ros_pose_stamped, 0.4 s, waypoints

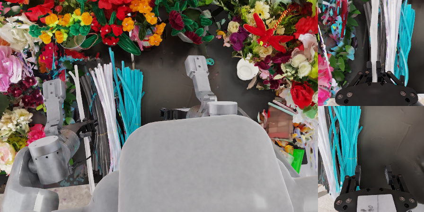R 259 -17 137, 30 30 -90, 1 -95 -31, 44. L 253 208 137, 44 -14 -89, 9 -98 20, 7. Camera 34 44 1329, 20 -2 -98, -10 -100 0
right_pose: {position: {x: 0.2590, y: -0.0169, z: 0.1373}, orientation: {x: -0.976, y: 0.018, z: -0.153, w: 0.156}}
right_gripper: {position: 0.0444}
left_pose: {position: {x: 0.2527, y: 0.2079, z: 0.1372}, orientation: {x: 0.970, y: 0.065, z: 0.219, w: 0.086}}
left_gripper: {position: 0.0071}

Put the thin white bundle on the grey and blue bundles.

right_pose: {position: {x: 0.2591, y: -0.0170, z: 0.1373}, orientation: {x: -0.976, y: 0.018, z: -0.153, w: 0.156}}
right_gripper: {position: 0.0448}
left_pose: {position: {x: 0.2619, y: 0.1782, z: 0.0990}, orientation: {x: 0.972, y: 0.077, z: 0.200, w: 0.100}}
left_gripper: {position: 0.0000}
